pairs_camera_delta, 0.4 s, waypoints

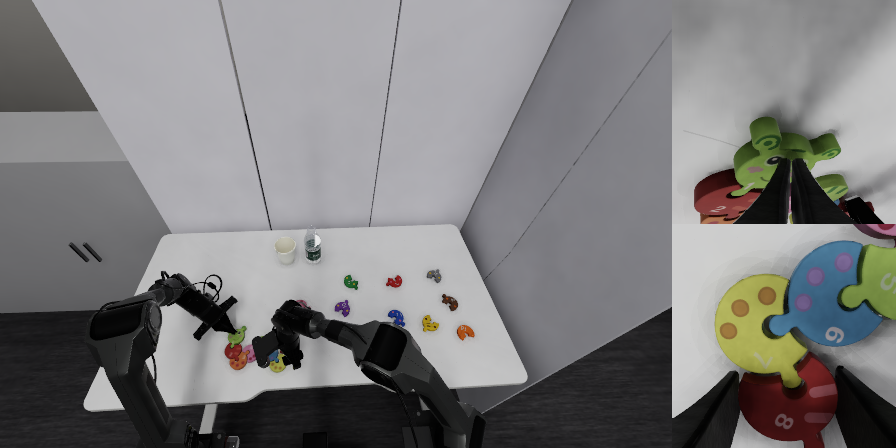R -140 372 833, -13 71 69, -43 -67 61, 51. L -313 320 870, 51 70 50, 66 -69 30, 0. Camera 880, 1 -69 -72

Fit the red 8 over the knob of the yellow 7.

R: position x=+0 y=+3 z=+3 rotation rx=+0.1 ry=+0.0 rz=-0.2 grip=-11 | L: position x=-1 y=+4 z=+1 rotation rx=+0.3 ry=-0.5 rz=+0.6
